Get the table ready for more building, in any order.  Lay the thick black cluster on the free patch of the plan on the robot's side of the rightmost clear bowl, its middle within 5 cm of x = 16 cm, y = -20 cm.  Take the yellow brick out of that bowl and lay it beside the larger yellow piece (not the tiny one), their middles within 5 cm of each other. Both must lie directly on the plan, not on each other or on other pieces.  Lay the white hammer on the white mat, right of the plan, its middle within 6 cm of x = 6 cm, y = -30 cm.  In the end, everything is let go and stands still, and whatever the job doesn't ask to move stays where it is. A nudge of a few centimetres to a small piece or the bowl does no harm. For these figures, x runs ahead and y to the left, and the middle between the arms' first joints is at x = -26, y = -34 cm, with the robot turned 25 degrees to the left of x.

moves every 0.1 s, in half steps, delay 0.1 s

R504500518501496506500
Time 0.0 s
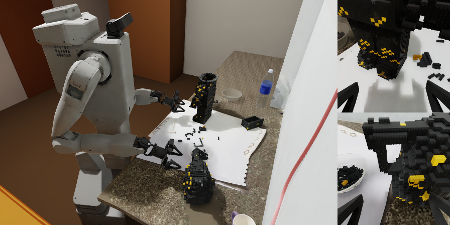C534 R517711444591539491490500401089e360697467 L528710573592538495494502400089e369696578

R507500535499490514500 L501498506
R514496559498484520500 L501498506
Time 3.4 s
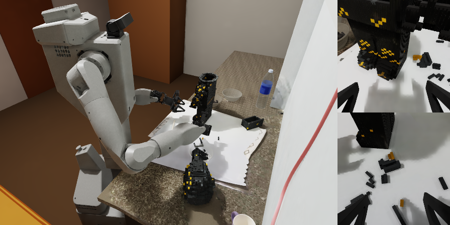C534 R555717524523560576594506467074e462672411 L528710573592538495494502400089e369696578

R535506531499480494500
R527502532501484494500
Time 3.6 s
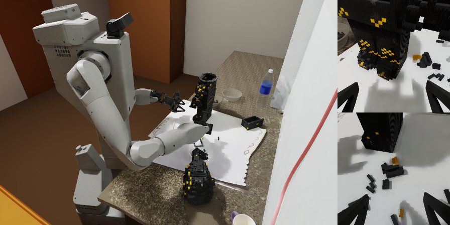C534 R558719528518560578597504474074e466671414 L528710573592538495493502400089e369696578

R515508531504480496500
R518520520500484496500
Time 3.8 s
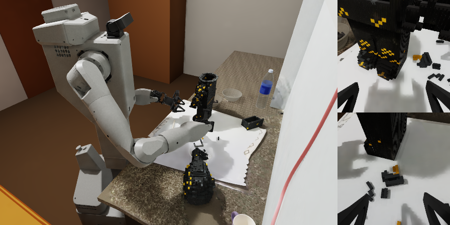C534 R559719531513558580598503482074e470671418 L528710573592538495494502400089e369696578

R516512519500488496500
R510508517502490496500
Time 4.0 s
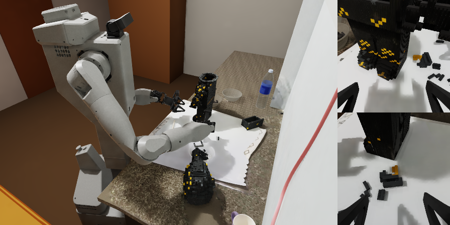C534 R560721533510558581599503486074e472670421 L528710573592538495494502400089e369696578

R507508513502492496500
R509510507500492498500
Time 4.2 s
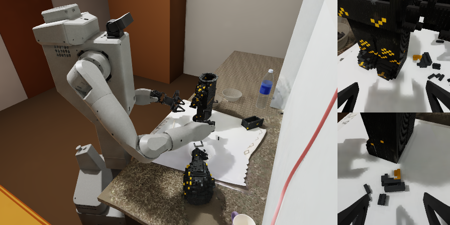C534 R560722535508557582599502490074e473670423 L528710573592538495494502400089e369696578

R505512506498492498500
R507510507500494496500
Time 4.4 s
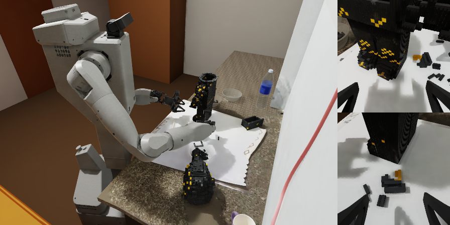C534 R560723536505557582600502492074e474670424 L528710573592538495494502400089e369696578

R507508507500492498500
R506508503
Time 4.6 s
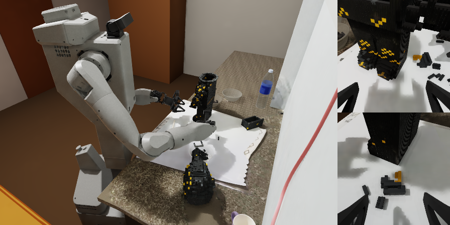C534 R560724537503556583600502496074e475670425 L528710573592538495494502400089e369696578

R506504499e499506508
R506500497e496506502
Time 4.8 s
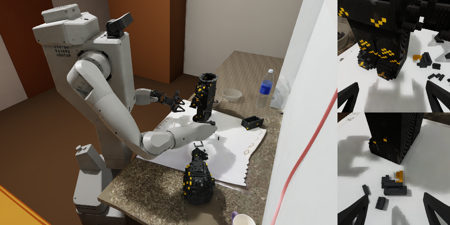C534 R560724537502557582600501497074e476670427 L528710573592538495494502400089e369696578

R506500497
R502504496
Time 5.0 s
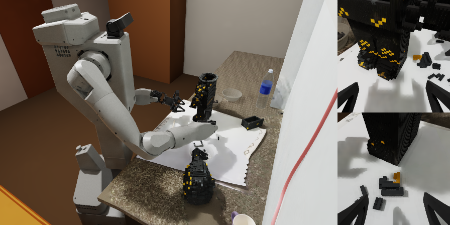C534 R561723537502557582600501496074e476670427 L528710573592538495494502400089e369696578

hold
hold
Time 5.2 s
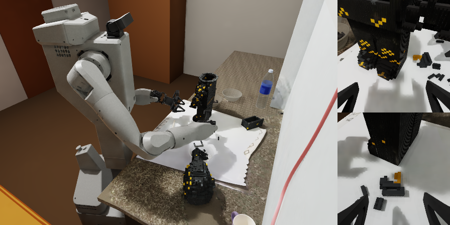C534 R561724537502557582600501497074e476670427 L528710573592538495494502400089e369696578

hold
R499520508506502499500
R496536518512502499500
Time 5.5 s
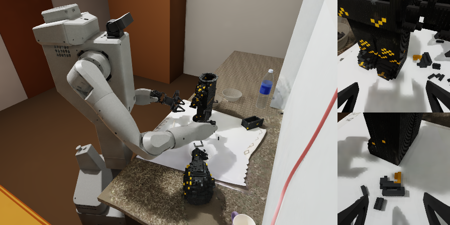C534 R561724537503556583600500496074e475671428 L528710573592538495494502400089e369696578

R490546521514502501500
R487532515508500501500
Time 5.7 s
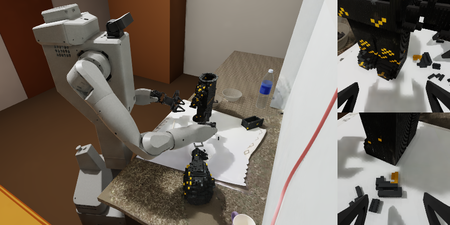C534 R561729539504552585600500496074e474673429 L528710573592538495494502400089e369696578

R495520515
R503514512
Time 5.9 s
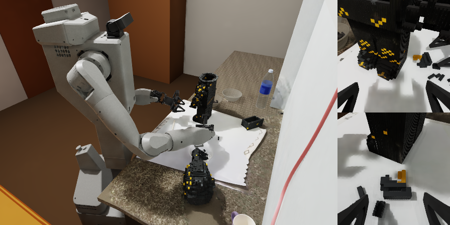C534 R559732540503551586600501496074e473675431 L528710573592538495494502400089e369696578

R507510513
R501510514
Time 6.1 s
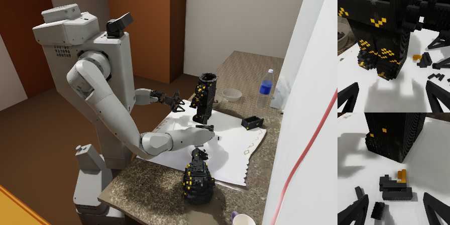C534 R559733541503551586600501496074e473675432 L528710573592538495494502400089e369696578

R501512512
R501512510502500500500
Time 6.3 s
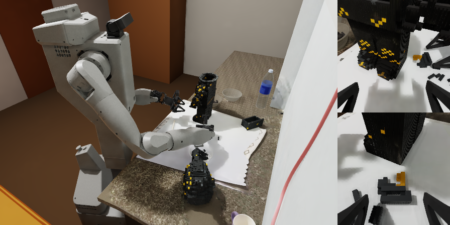C534 R560734542504550586600501495074e474676434 L528710573592538495494502400089e369696578

R501514508
R499514510
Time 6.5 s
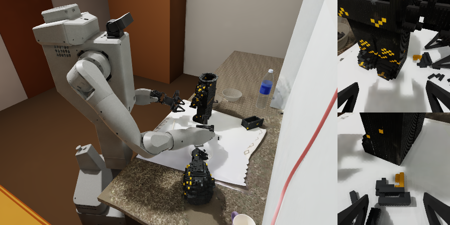C534 R561735543504550587600501495074e474676435 L528710573592538495494502400089e369696578

R497510506502500500460
R496504504502500500460
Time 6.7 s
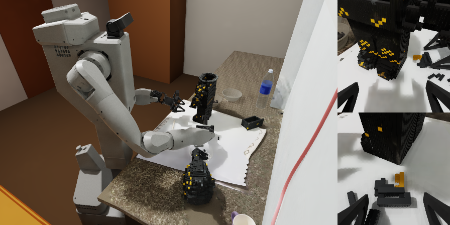C534 R560736544504550587600501495059e474676436 L528710573592538495494502400089e369696578

R498502500500500500474
R500502500500500500491
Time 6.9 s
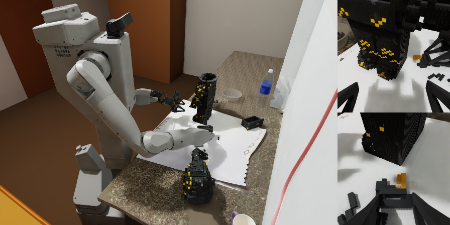C534 R560736544504549587600500496043e474676436 L528710573592538495494502400089e369696578

R502500500500500500491
R502500500500500500491
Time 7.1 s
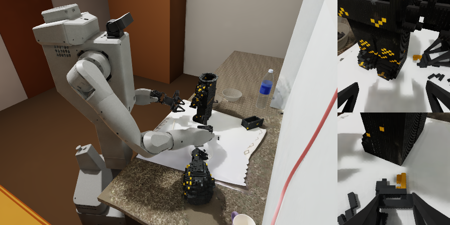C534 R560736544504549587600500496043e474676436 L528710573592538495494502400089e369696578

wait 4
R500478498
R500454500
R487424487500502500490
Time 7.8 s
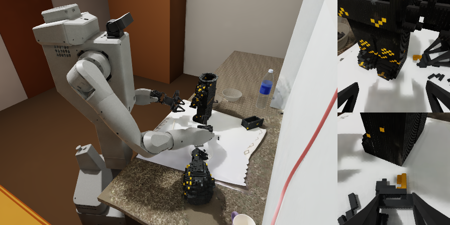C534 R559734545503550587600501496043e473676434 L528710573592538495494502400089e369696578

R481402470500504498490
R467434449502508498490
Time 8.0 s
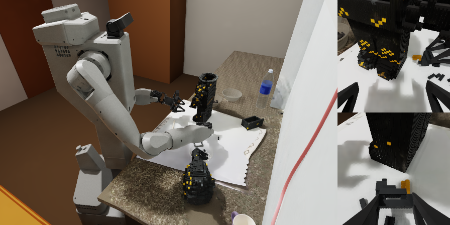C534 R556724544504550587600501495043e472675429 L528710573592538495494502400089e369696578

R458482436500510498490
R445514433498510502490
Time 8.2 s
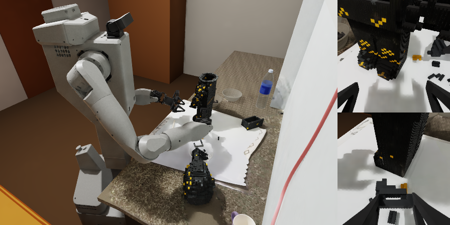C534 R556718538510549587600498490043e468674421 L528710573592538495494502400089e369696578

R452522456499504506490e448516459
R458510460500506502490e448514463
